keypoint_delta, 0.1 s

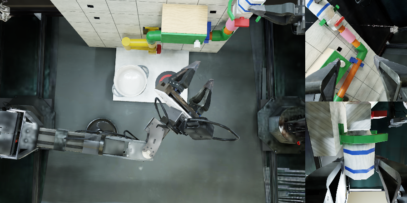R 193 470 251, -97 23 5, -5 -1 -100, 46. L 113 591 119, 62 7 78, 60 61 -53, 58. Camera 949, -1 100 9, 100 1 0

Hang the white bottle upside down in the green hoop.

R499505497497501452502503543 L496486500506495497498493502
